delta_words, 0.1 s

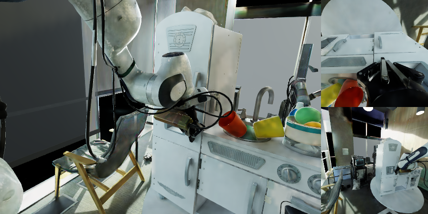R 134 301 683, 28 91 30, -72 0 70, 1. Camera 265, 1 25 97, 100 -4 0

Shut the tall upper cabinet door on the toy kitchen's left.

R left 5 down 7 near 6 ccw 1 open 40
